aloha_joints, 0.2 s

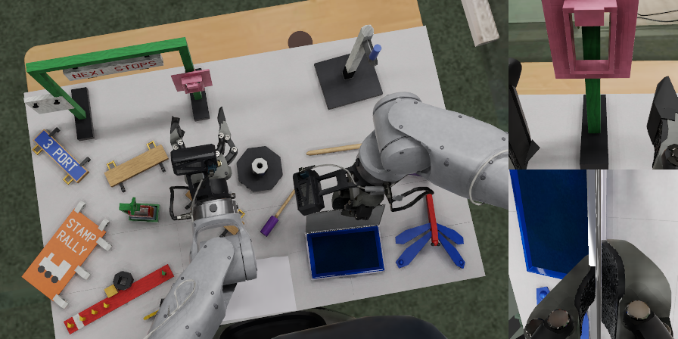R joints -17 -45 -5 -90 -11 -39 64, 311 -152 87, -32 28 -91, 94 -6 -35, 2. L joints 76 -87 -48 -71 69 38 23, 506 73 146, 100 1 0, 1 -100 -1, 66. Camera 225 27 1186, 17 -3 -99, -17 -98 0
[1.334, -1.512, -0.843, -1.244, 1.208, 0.663, 0.400, 0.55, -0.297, -0.788, -0.089, -1.570, -0.200, -0.679, 1.124, 0.02]

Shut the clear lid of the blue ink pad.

[1.334, -1.512, -0.843, -1.244, 1.208, 0.663, 0.400, 0.55, -0.299, -0.787, -0.088, -1.570, -0.201, -0.679, 1.121, 0.00]
